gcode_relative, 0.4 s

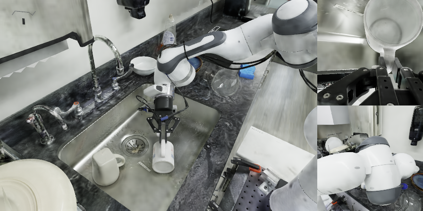R 450 38 -36, -55 73 -41, -81 -58 6, 16. Camera 194 451 545, 43 -62 -65, -80 -60 5

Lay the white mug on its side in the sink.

G91 G1 X-0.3 Y-0.1 Z0.0 A0.2 B0.0 C-0.1 S0.1
